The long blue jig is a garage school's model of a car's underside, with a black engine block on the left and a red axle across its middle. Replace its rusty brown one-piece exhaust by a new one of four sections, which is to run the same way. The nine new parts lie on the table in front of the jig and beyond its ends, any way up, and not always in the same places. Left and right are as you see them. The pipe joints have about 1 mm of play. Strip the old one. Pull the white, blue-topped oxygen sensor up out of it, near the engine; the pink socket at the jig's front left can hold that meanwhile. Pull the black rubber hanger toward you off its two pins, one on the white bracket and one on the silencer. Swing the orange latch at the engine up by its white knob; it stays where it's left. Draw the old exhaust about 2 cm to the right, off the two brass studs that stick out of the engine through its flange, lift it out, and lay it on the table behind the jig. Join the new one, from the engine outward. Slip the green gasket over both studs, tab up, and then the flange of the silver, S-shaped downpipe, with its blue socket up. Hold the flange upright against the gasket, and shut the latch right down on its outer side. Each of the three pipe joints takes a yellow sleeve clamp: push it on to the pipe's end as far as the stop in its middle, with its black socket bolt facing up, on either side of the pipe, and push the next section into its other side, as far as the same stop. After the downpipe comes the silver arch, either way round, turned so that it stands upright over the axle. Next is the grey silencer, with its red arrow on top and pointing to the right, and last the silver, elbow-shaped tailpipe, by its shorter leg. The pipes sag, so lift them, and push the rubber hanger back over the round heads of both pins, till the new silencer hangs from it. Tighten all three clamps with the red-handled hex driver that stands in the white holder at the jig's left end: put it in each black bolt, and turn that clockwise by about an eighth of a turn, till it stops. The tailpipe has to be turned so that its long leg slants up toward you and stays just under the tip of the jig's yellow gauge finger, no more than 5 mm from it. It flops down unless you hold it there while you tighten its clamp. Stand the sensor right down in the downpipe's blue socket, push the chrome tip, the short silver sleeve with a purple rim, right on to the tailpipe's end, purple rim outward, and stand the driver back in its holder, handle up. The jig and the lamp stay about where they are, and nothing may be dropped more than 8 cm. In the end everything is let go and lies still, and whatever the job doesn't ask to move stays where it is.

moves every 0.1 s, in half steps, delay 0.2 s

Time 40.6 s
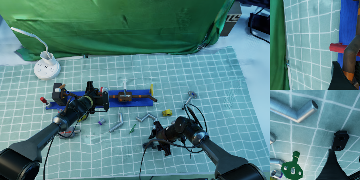C564 R523716288456589490529503404039 L460703346513576564502564423025

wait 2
L500500500500500500482
L500500500500500500482
L500500500500500500492
L500500500500500500492
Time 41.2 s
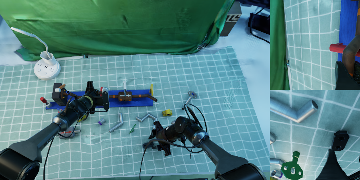C564 R523716288456589490529503404039 L460703346513576564502564423015

L500500500500500500492
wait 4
L504500499
L507498500
L514498499
L522500499
L530498501
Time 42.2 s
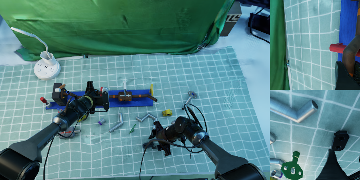C564 R523716288456589490529503404039 L460703346513576564502564423015

L534498500
L533492494
L528488487
L521482475
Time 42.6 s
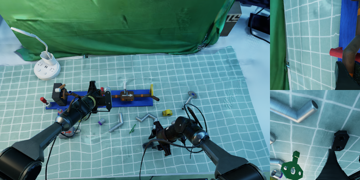C564 R523716288456589490529503404039 L464704346513576564503564423015

L517476466502500499490
L515474452
L513470446
L513456453504498495490
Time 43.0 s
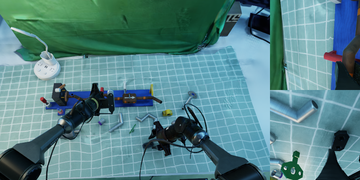C564 R523716288456589490529503404039 L466703341512577563502563422015

L513440463505498494490
L515414480505498494490
L516394488507498493490
L518382497505500494490
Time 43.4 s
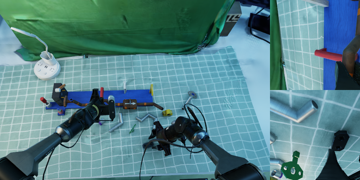C564 R523716288456589490529503404039 L467697334511578562501562422015

L519376499506500491490
L517396500506500491490
L513416498505500494490
L510442497505500494490
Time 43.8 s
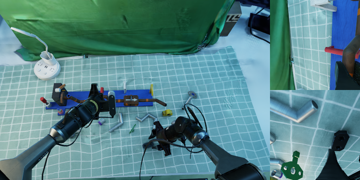C564 R523716288456589490529503404039 L468684334511577562502563422015

L509458499505500494490
L509466499507500493490
L510468500507500493490
L510466500507500493490
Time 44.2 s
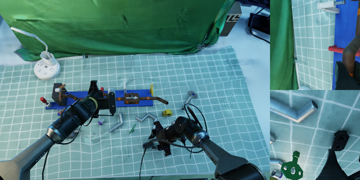C564 R523716288456589490529503404039 L469681334510578562501562422015

L508466501507500493490
L507470503507500493490
L504480502504500495490
L506492501
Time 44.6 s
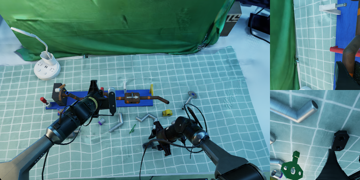C564 R523716288456589490529503404039 L469678334512576563502564423015

L503498500
hold
hold
hold
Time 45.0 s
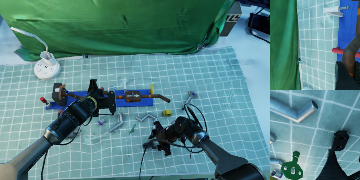C564 R523716288456589490529503404039 L470677334513576564503564423015

L499498516502500499490
L498496531504500499490
L497494561506500498490
L497498581
L496502584504500502490
L496506584
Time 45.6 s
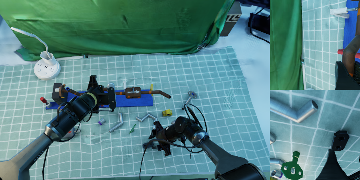C564 R523716288456589490529503404039 L470675341514574566504566425015

L496506587
L497508591
L495510565
L486520559497500500490
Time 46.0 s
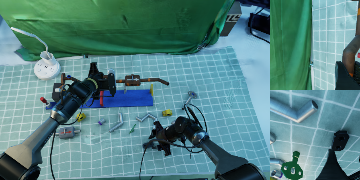C564 R523716288456589490529503404039 L470674355514572568504568427015

L479526564
L478526562497500500490
L467538561498500497490
L457550553498500494490
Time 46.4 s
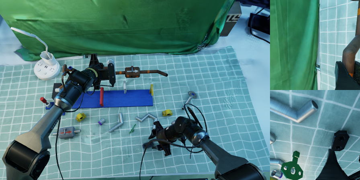C564 R523716288456589490529503404039 L468676366515572567505568426015

L459550546500502493490
L461554545500502490490
L458562545500502490490
L467554533500502493490
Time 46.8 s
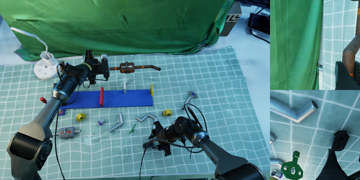C564 R523716288456589490529503404039 L460684374519572567508567426015

L476568525
L483574517499500496490
L489560513
L493560507
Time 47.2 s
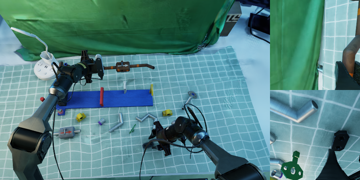C564 R523716288456589490529503404039 L456693378521571567509567426015

L494554505
L495552503
L494540502
L494538502
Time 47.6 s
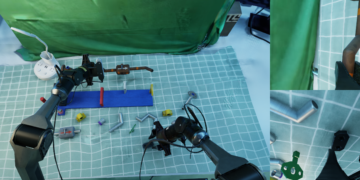C564 R523716288456589490529503404039 L456699379522570567510567427015

L494534502
L494534502
L493532500
L492532499
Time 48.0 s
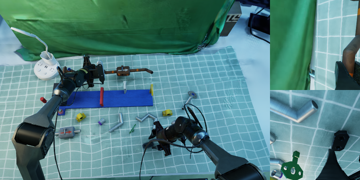C564 R523716288456589490529503404039 L456703379522570568510567427015

L492532499
L493530500
L494528499
L494524499
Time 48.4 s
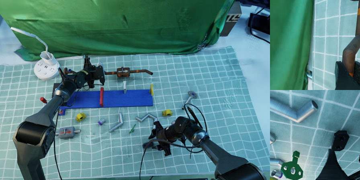C564 R523716288456589490529503404039 L456705379522570568510567427015

L493520497
L493518497
L493516497
L493516497
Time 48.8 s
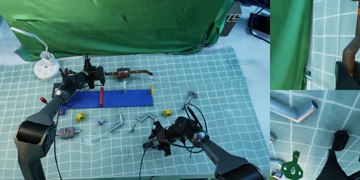C564 R523716288456589490529503404039 L456706379522570568510567427015

L493516497
L494514499
L497510500
L497504500
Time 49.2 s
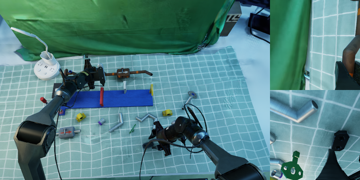C564 R523716288456589490529503404039 L456708379522571567510567426015

hold
hold
hold
hold
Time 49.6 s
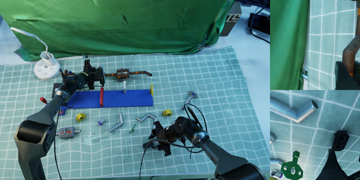C564 R523716288456589490529503404039 L455709379522571567510566426015

hold
R498498501506492498500 L501498502
R497498502512486496500 L501500502
R492498506525472490500 L501500502500500500507
R488496511537460486500
R487494517546450485500 L501500502500500500521
R485492520550446484500 L501500502500500500521
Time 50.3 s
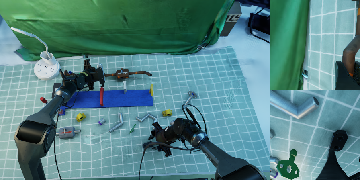C564 R522716287462592492540509409039 L455709379522571567510566426015

R485492520550442484500 L500498493500500500512
R484492522551442485500 L498498484
R484492522551440485500 L495490472
R481494518551440485500 L490482463
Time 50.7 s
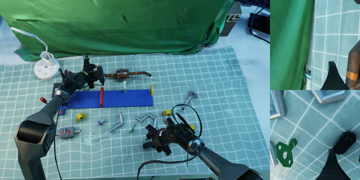C564 R520715290470595506567525430039 L455706380522569569512568428034

R483496514548440485500 L487480455495502503500
R483496514547440486500 L486482453494502505500
R482494516548438488506 L488492459492502503500
R481494514548436488506 L489502464491504504500
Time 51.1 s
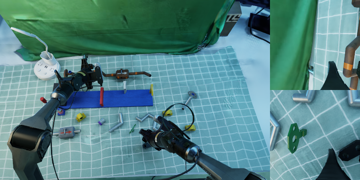C564 R518715293473593524589534468040 L454699375522567570513569429034

R478492514549436489507 L492514471492504506500
R476490515547436491505 L494522477490504507500
R473490514547436491508 L496524484492504506500
R471490514547434491506 L494524485491504504500
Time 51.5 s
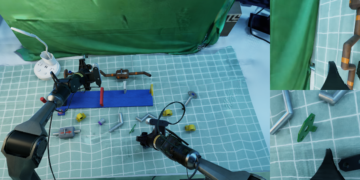C564 R516714295470588536595531503048 L454697373522567570513569429034

R469490512546434492508 L496524484491504504500
R469490512543434491506 L497524485491504504500
R468490511541432492509 L498520487494504505500
R469492512540430491507 L499512491
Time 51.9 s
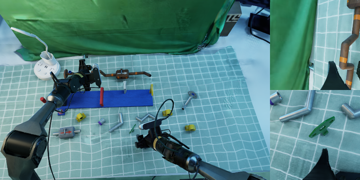C564 R512712298460580544588521543058 L454698372522569569512568428034

R470496509536434492508 L499508496
R471498508531438492506
R477502502521452495505
R482504498512464496500
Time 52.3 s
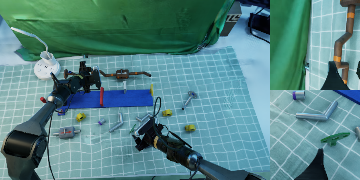C564 R507710301447572544568505573069 L453700370522570567510567426034

R488504497506478498500
R492502499502488499500
R493500500
R493500500
